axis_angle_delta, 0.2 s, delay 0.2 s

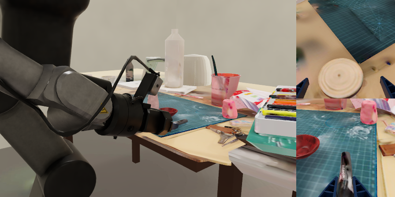R 242 -222 11, 92 23 -31, 25 -97 0, 18. L 128 279 28, 79 -49 -36, -53 -85 0, 88. Camera -142 -729 222, 51 83 -22, 85 -52 0

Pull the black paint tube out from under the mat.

right position: 0.0 0.2 -0.1; rotation: -0.71 0.45 0.54 0.1; gripper: 0.0
left position: 0.0 0.7 0.0; rotation: 0.78 0.43 -0.44 0.2; gripper: 8.9
